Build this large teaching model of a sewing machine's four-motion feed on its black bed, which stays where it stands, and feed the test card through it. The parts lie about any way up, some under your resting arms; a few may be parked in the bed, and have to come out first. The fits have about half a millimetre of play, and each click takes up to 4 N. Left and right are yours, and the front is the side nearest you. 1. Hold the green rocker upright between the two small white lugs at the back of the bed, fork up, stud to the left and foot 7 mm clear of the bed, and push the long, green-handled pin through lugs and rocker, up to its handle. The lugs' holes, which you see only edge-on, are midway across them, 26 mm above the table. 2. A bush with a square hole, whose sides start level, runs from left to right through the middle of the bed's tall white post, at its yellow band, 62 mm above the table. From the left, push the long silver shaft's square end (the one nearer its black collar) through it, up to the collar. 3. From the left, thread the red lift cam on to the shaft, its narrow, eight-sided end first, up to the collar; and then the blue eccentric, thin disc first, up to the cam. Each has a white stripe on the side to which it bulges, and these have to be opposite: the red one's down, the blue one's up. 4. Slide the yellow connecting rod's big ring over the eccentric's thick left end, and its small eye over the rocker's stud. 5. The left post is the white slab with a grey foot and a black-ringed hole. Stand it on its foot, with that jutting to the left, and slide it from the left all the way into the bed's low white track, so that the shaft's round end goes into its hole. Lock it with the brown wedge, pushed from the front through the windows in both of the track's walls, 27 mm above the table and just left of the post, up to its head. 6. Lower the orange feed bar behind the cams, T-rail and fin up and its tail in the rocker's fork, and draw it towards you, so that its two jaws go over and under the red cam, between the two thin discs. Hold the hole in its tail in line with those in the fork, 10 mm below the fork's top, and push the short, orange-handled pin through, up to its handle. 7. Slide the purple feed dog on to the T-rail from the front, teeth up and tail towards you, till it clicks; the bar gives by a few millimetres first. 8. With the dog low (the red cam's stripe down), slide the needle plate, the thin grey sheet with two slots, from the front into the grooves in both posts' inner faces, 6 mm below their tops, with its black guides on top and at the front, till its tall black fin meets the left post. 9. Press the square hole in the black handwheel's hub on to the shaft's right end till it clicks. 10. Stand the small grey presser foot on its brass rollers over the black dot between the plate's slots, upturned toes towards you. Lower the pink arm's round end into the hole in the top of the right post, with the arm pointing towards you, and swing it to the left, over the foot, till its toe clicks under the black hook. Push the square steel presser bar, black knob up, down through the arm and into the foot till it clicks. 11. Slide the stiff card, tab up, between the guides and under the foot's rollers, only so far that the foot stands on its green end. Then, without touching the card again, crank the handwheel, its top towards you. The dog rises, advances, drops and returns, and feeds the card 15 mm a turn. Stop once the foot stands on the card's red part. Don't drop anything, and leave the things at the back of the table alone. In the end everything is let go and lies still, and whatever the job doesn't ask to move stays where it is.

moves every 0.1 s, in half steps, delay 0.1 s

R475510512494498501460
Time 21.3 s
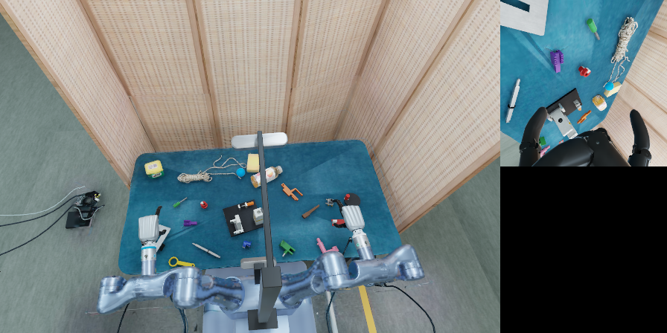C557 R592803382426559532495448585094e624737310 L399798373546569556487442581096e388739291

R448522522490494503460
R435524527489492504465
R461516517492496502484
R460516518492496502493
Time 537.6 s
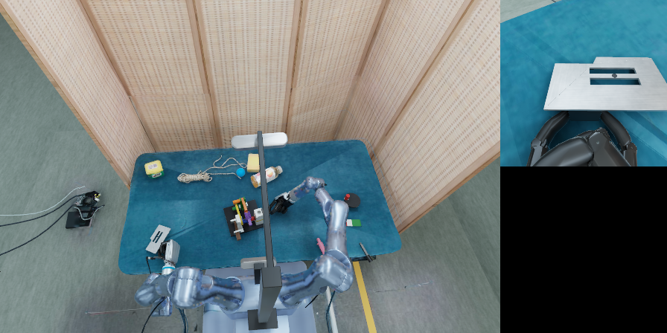C557 R520834397410510458484582554028e577753358 L388848357440576526540500592034e408774300

R490504494
R490504494
R490504494
R494502494
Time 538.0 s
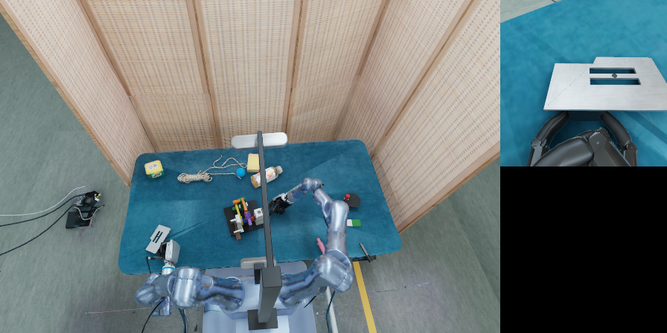C557 R517834396410510458484582554028e577753357 L388848357440576526540500592034e408774300

R495502496
R492502498
R489504497
R491504496
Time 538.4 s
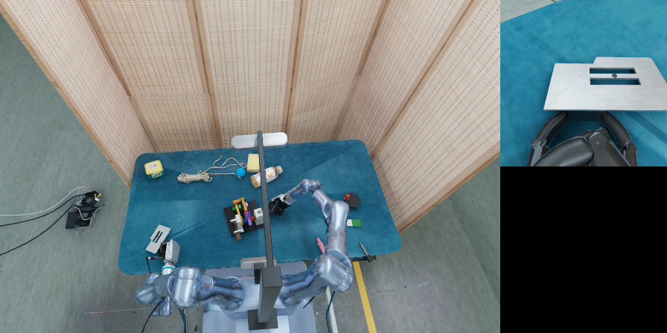C557 R515834395410510458484582554028e578753357 L388848357440576526540500592034e408774300

R495502496
hold
hold
hold
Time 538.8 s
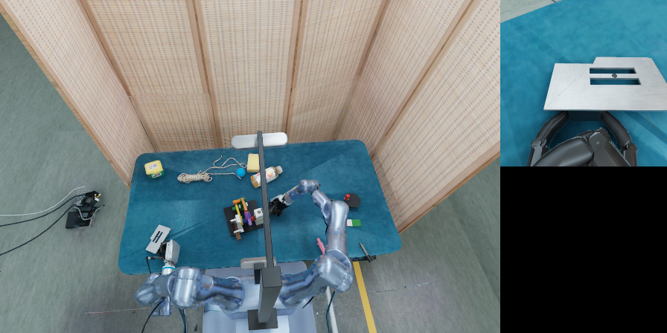C557 R514835395410510458484582554028e578753357 L388848357440576526540500592034e408774300

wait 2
R500500500500500500478
R500500500500500500478
R500500500500500500492
hold
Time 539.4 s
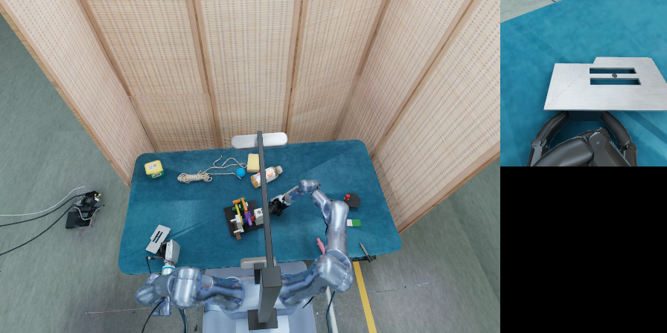C557 R514835395410510458484582554008e579753356 L388848357440576526540500592034e408774300

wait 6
R500500500514500504500
R500502500527500508500
R501502502533498509500
R501502502533498509500
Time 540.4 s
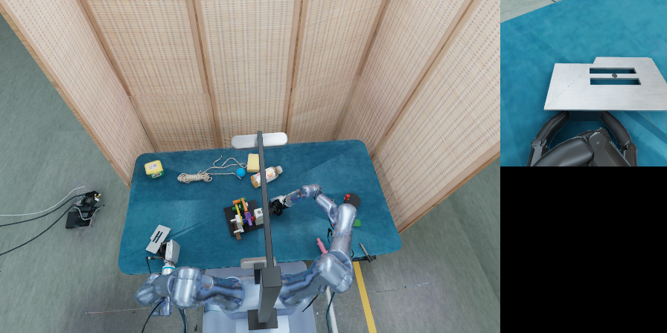C557 R514835395410512459481575564008e586754353 L388848357440576526540500592034e408774300

R501500502533500509500
R501500502533500509500
R501500502534500511500
R499500503534500511500
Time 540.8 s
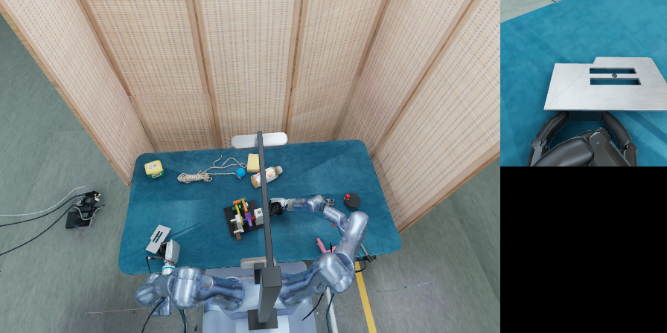C557 R514835394409515462476557578008e596757346 L388848357440576526540500592034e408774300

R499500503533500509500
R499500503534498508500
R499500503535498510500
R499500503534500511500
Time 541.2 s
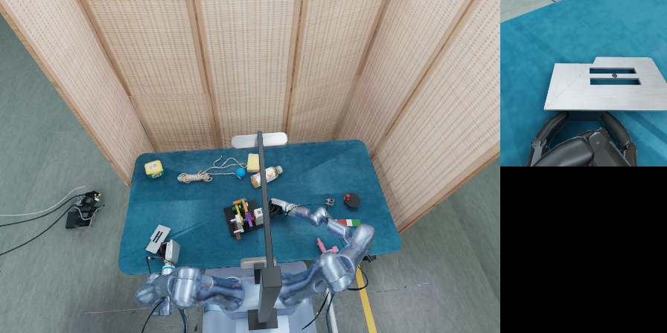C557 R514835394408517465473536589008e601764336 L388848357440576526540500592034e408774300

R498500501532502512500
R498498501532502512500
R499498503532502512500
R499498503531500510500
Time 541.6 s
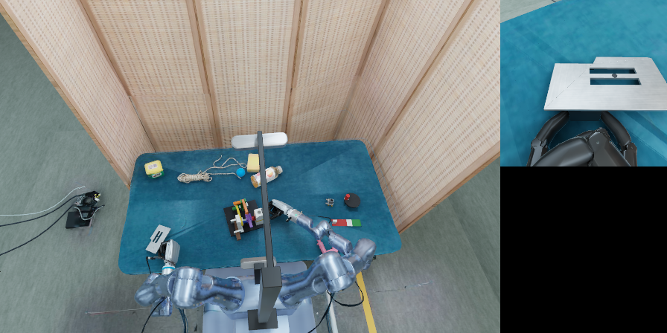C557 R514835394406517469471513595008e601771326 L388848357440576526540500592034e408774300

R500500500500500500500
R500500500500500500500
hold
hold
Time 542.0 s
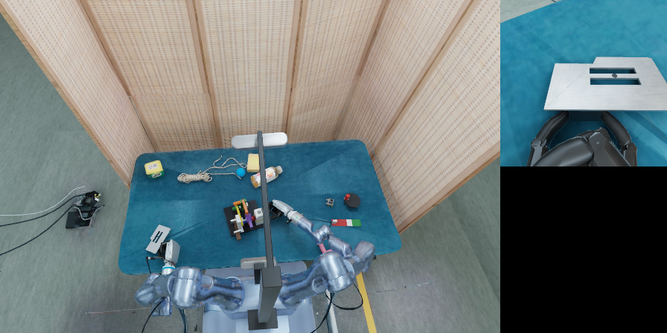C557 R514835394406517470471506595008e600773324 L388848357440576526540500592034e408774300

hold
hold
hold
hold
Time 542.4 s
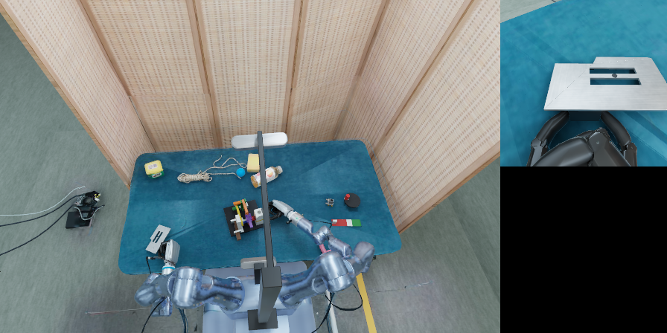C557 R514835394406517471471504596008e600773323 L388848357440576526540500592034e408774300

R500500500500500500526
R500500500500500500526
R500500500500500500514
R497498499
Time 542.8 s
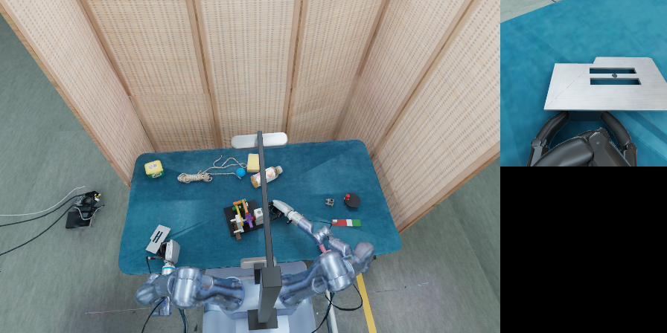C557 R515836395406517471471504596024e600773323 L388848357440576526540500592034e408774300

hold
R496498497
R495498498
R495498498
R496498497
R496498497
R496498497
R496498497
R496498497
R496498497
hold
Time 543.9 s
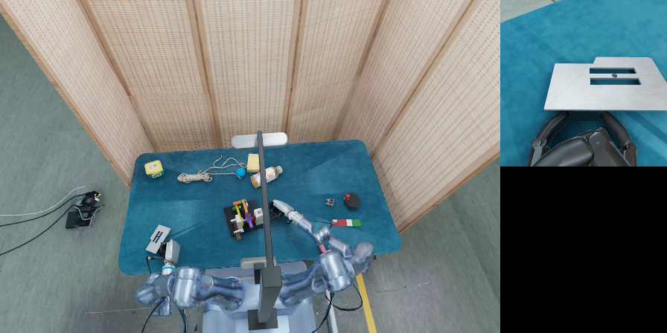C557 R515836395406517471471504596025e600773323 L388848357440576526540500592034e408774301

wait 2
R497502499500500500494 L500476500
R499502498500500500494 L500452500
R500500500 L502430508501502497490
L508426514500502496490
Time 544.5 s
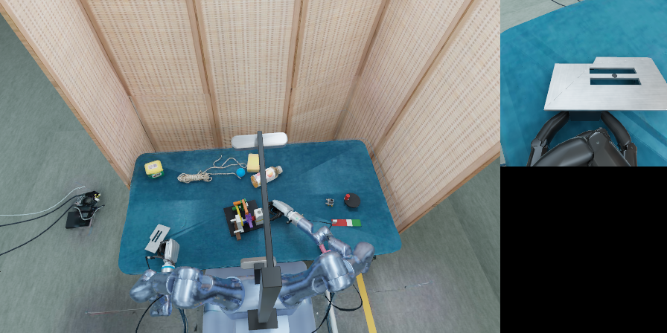C557 R514835394406517471471504596025e600773323 L388843356440576525540501592034e404769304

L508436514
R516498505 L521450525500506491490
R531494510 L535458538498508485490
R541494516 L542456547497510483490
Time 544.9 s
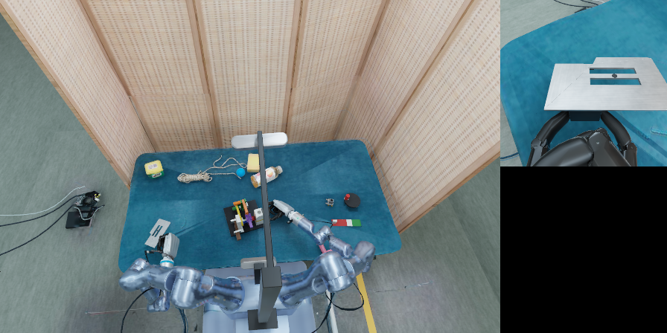C557 R517835395406517471471504596025e601771325 L393830361447581526543499590034e398758312

R526496511 L526470531499506489490
R521486509497498504500 L526470531499506489490
R520474512492498511500 L537466537496506484490
R528470517494500510500 L545456548497508483490
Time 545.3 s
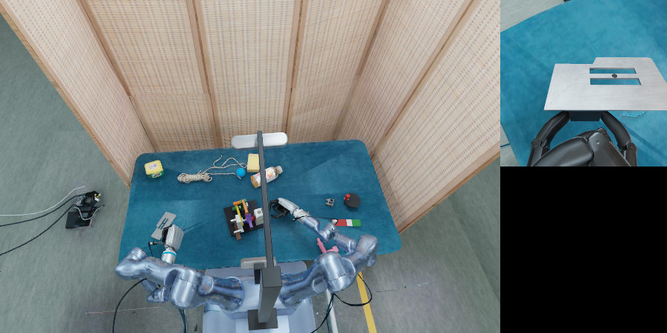C557 R522833397405513470471506595025e604766328 L399825367455585526546497589034e396750318

R517482509497500506500 L527470533499506489490
R500468509491498517500 L538462540497508486490
R489450509483498528500 L557448558495512478490
R486438512484498529500 L569426567496516472490
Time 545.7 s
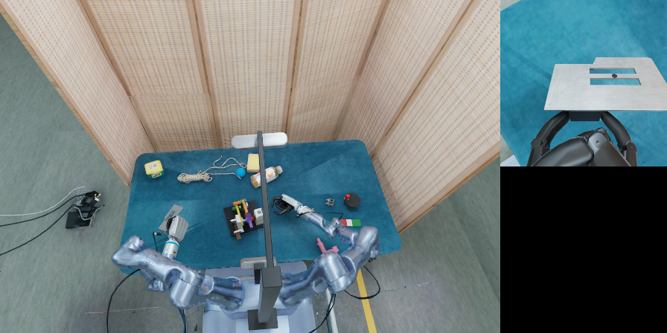C557 R524825400405497470470510595024e605759335 L409816377470592526551493586034e397736326

R484440509482498529500 L570424560493516472490
R487440510482498529500 L566420545492516470490
R487442510483498530500 L564418533494516469490
R485442510483498530500 L562418525494518469490
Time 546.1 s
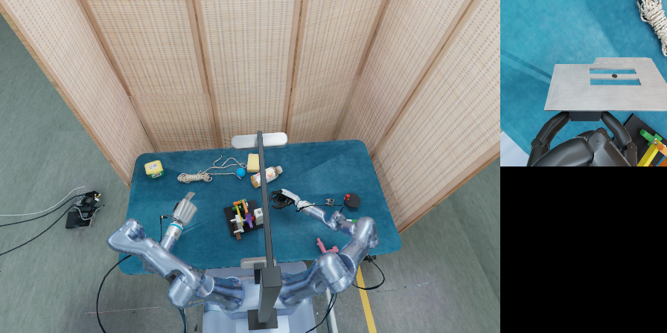C557 R521814401408474471467517593024e603754341 L422803385493597523557485581034e400719331

R483440507481498531500 L563420522494518469490
R483440507481498531500 L565418523493518472490
R487442510483498530500 L572420522492518470490
R484440509483498530500 L582424523496516472490e521442484
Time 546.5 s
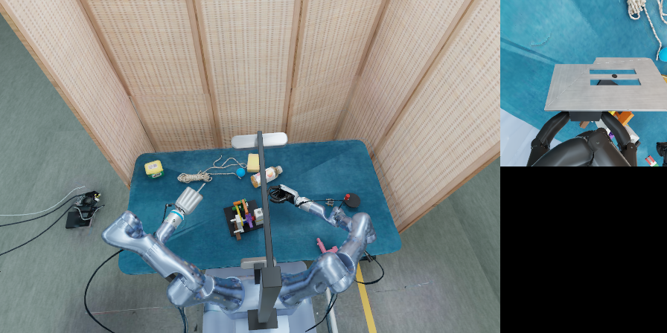C557 R518800404418447478461523589024e600753345 L438785390523596514561474575034e405701330

R482440508481498531500 L586430523497514474490
R482440508481498531500 L594432521494514473490
R483442507481498531500 L593432524494516473490
R484440509482500533500 L593434524496514472490
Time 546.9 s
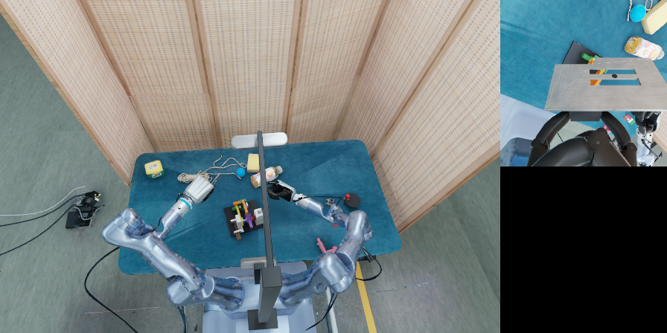C557 R515788405433427486454527585024e598753347 L457772394544590506562465570034e410693329

R483438511482500533500 L591434525497514474490
R483438510480498534500 L593432524494514473490
R482438508480498534500 L590430526494514473490
R483438507481500531500 L588430527495514471490
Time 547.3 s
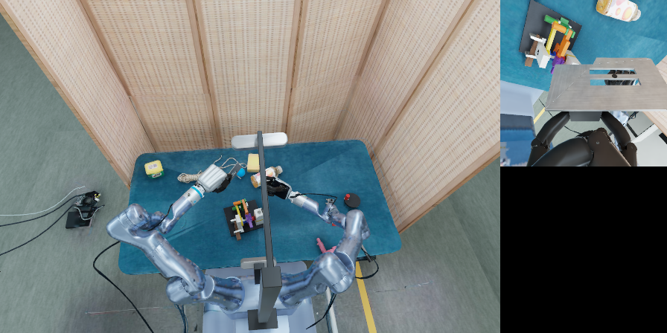C557 R512776407452412498447527581024e596754348 L475758399561579497561455566034e414689331

R484438509481500531500 L589430528495514471490
R484432513482500529500 L591430527495516471490
R480424513483500528500 L591430527494516469490
R488450507493500516500 L566448520496510477490
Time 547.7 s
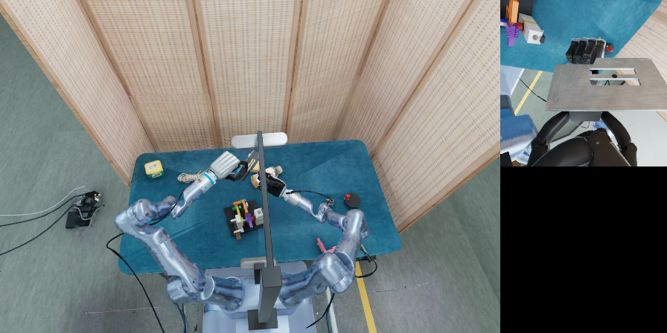C557 R508764409469405509442526577024e596754348 L491746404575565488557447563034e418689334

R498484505 L544468512498506488490
R502502503 L528478510497504490490
L523480508500504491490e499510507
L519484505499504494490
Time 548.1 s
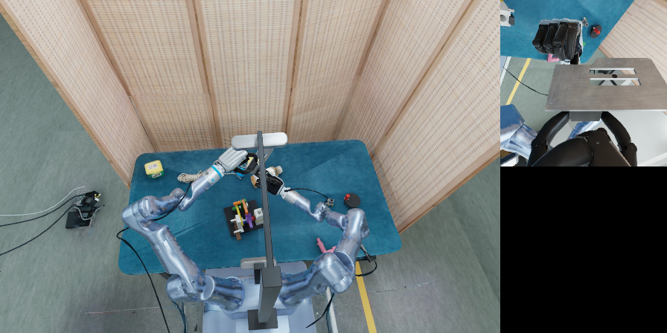C557 R507760409473404511441525576024e596753349 L499739407580557483554442561034e421691338

L515488503499504494490
L513490502
L514490501500502496490
L514488504
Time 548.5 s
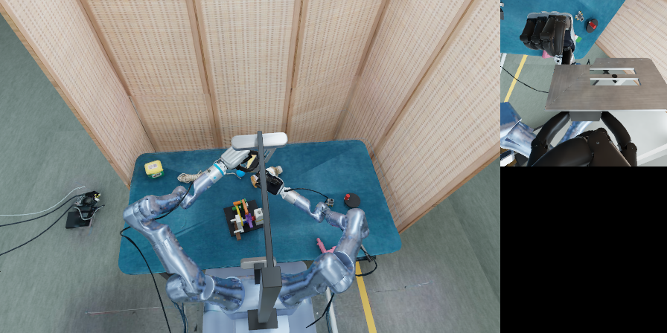C557 R507760409473404511441525577024e596753349 L502737407582554481553441561034e421692339

L514488504500502496490
L510490501
L504494500
L503496501
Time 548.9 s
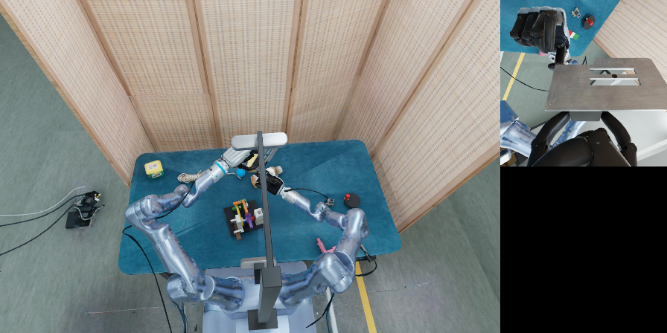C557 R507760409473404511441525577024e596753348 L504736408583553480553440560034e422692339

L503496501
L502496499
L502496499
L502496499
L502496499
L502496499
L502496499
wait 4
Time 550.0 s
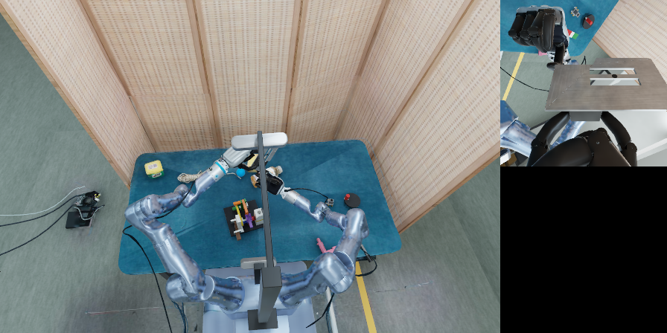C557 R508760409473404511441525577024e596753349 L504735408583553480553440560034e422692339

R498494501
R497488502
R496484500
R496486500501498502500
R497488502
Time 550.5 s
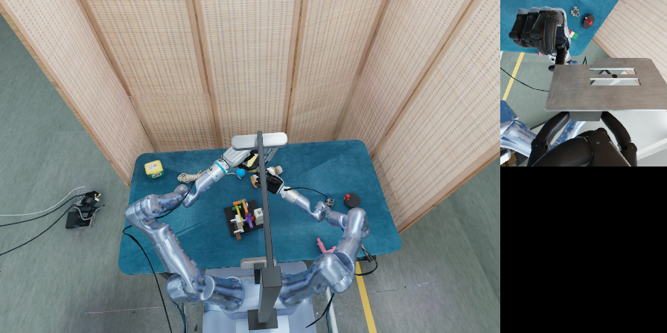C557 R507758410473404511441525577024e596752349 L504735408583553480553440560034e422692339

R494488501
R493484499503498501500
R496484500
R496484500
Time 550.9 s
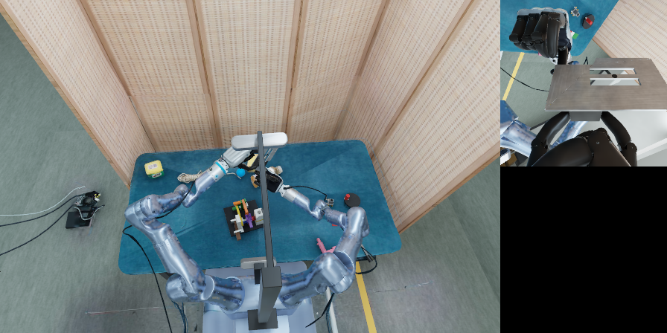C557 R506755410474404510440524576024e596751349 L504735408583553480553440560034e422692339

R496488500
R496488500
R496488500
R496488500
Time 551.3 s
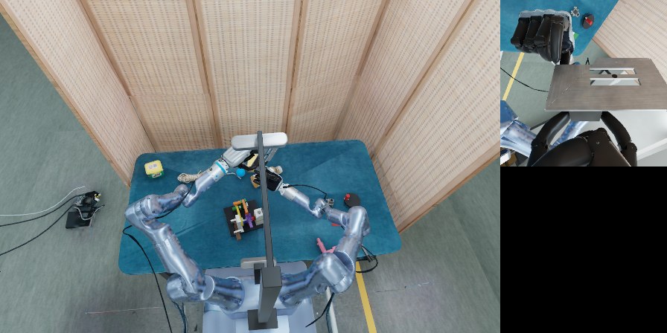C557 R506753410474404509440523576024e596750350 L504735408583553480553440560034e422692339

R498494501
hold
hold
hold
R497500499500498500478
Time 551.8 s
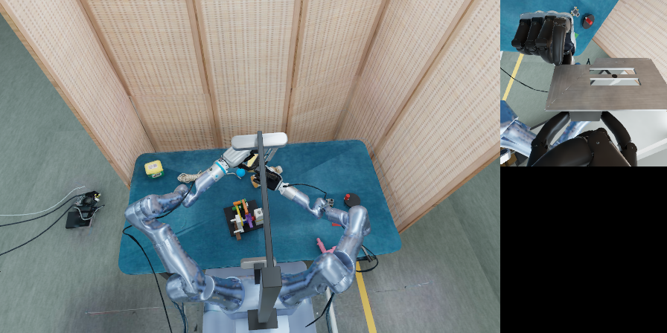C557 R506752410474404509440523576024e597749350 L504735408583553480553440560034e422692339

R497500499500498500478
hold
hold
hold
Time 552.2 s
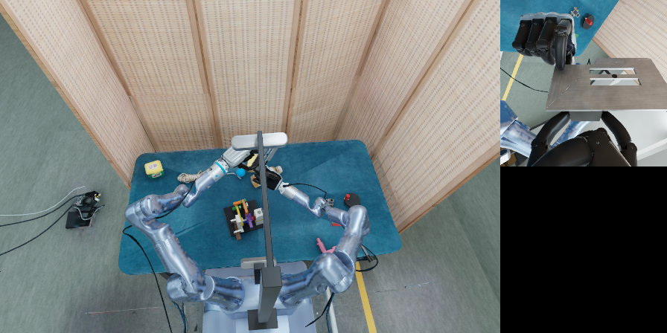C557 R505751410475404509439523576002e596749350 L504735408583553480552440560034e422692339

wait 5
L502500499499500498524
L502500499499500498524
L502500499499500498519
R502494499 L499504503498500501505
R502494499 L497506504
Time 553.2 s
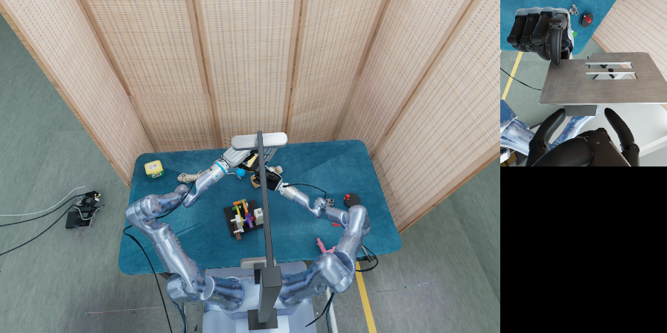C557 R505752410474404509439524576002e596749350 L504735408583551480552439560045e422692339

R502494499 L497504504
R502494499 L497504504
R502494499 L497504502
R500496500 L497506502
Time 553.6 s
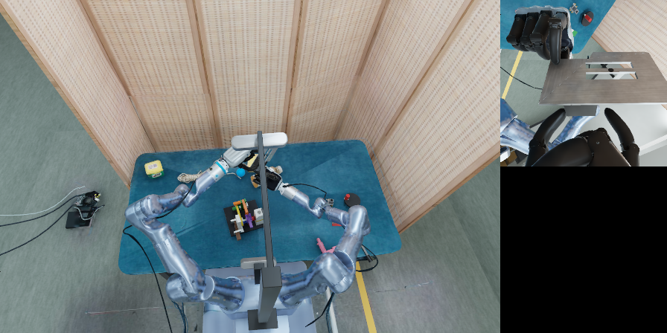C557 R505752410474404509439524576002e596749350 L505735408583551479552439560045e422692340

L497506504
L496504505
L496504505
L497506502
L497506502
L497506502
L496504505
L496504505
L497504504
L497506502
L497506502
L497506502
L496506505
L496504505
L496504505
L497506502
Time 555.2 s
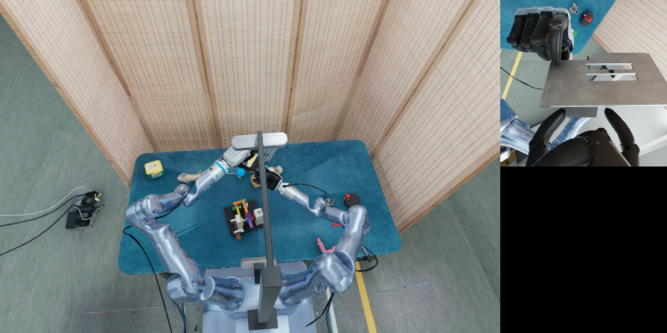C557 R505752410474404509439523576002e596749350 L505735408583551479552439560046e422692339

L497506502
L497506502
L496506505
L496504505
L497504502
L497504502
L497504502
L497504504
L497504504
L473488508
L449474515
L427486513503492505500
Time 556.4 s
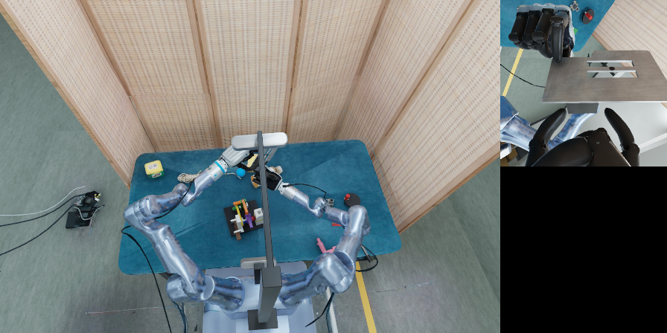C557 R505752410474404509439523576002e596749350 L502733408584550478552440560046e421692338

L425506501503488505500
L437514494500488504500
L443524488500486504500
L442536482500484504500
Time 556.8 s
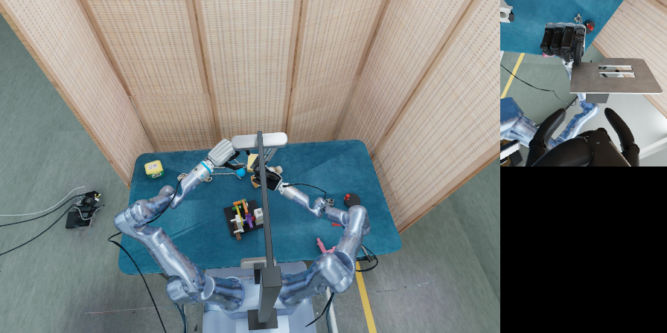C557 R505752410474404509439523576002e596749350 L489733408583553485549440563046e416690333

L437544482499482503500
L459528488499486503500
L459528488499486503500
L449534482500484504500
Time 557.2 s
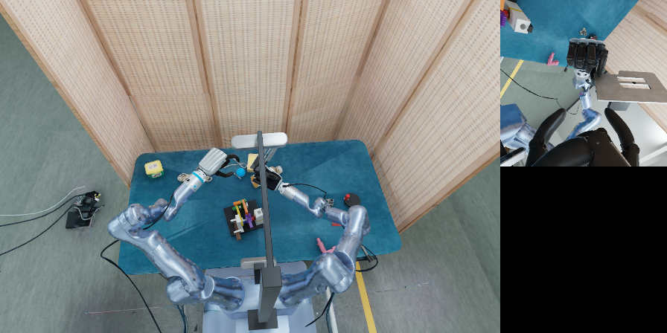C557 R505752410474404509439523576002e596749350 L480740404583555494544441567046e413690330

L436544480497482504500
L458526487499488503500
L460528486499488503500
L451536482500484504500
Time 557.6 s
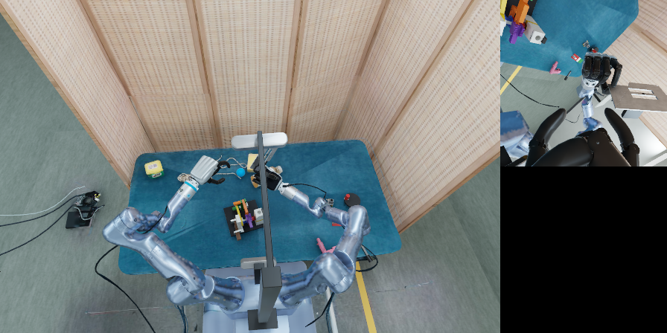C557 R505752410474404509439523576002e596749350 L471746401582557502539442571046e409692328

L440548478497482504500
L462530485498488501500
L462532485499488503500
L451538482500486504500
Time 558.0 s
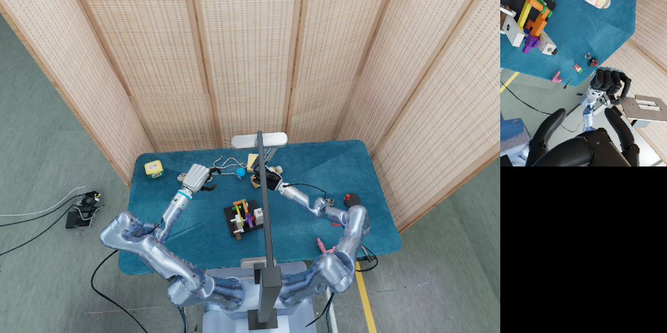C557 R505752410474404509439523576002e596749350 L462752397580559510533442575046e406695327

L440548478497482504500
L462530485499488503500
L463530484499488503500
L453538481499486503500
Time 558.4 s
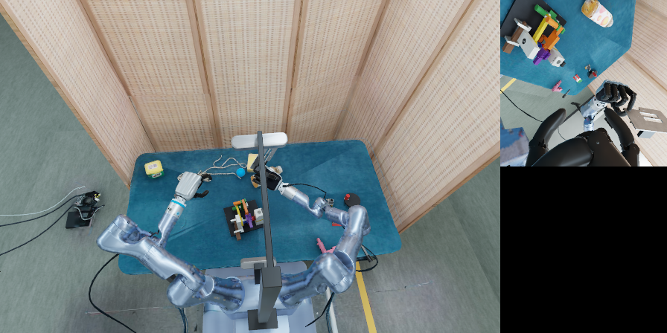C557 R505752410474404509439523576002e596749350 L452759394577561519526442577046e401701326

L441548476497482504500
L463532484499488503500
L463530484499490503500e480530484
L453538481500486504500e475538480
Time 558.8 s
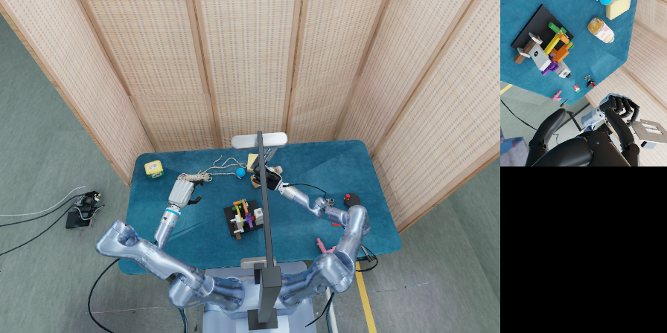C557 R505752410474404509439523576002e596749350 L443766390574562526520443580046e398707324

L441546476500482504500
L463530484500488500500
L462532485499488503500
L451538482500486504500
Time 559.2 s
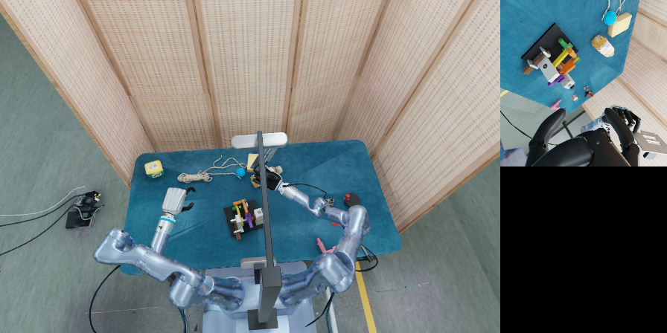C557 R505752410474404509439523576002e596749350 L435772387570563533513443581046e394714320

L443546475497482504500
L463532484499488503500
L462532485499488503500
L450538480500486504500
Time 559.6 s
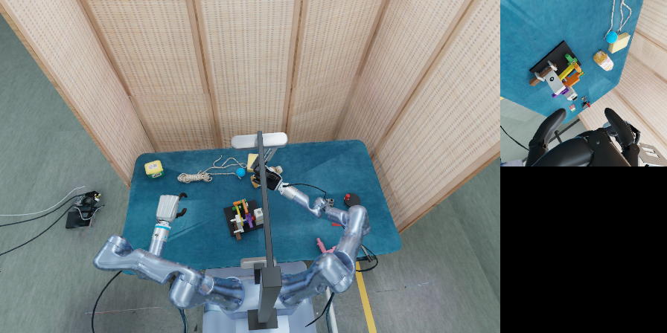C557 R505752410474404509439523576002e596749350 L426779383565565540507443582046e392720317

L441546476498482505500
L461532483497488504500
L463532484499488503500
L451538482500484504500
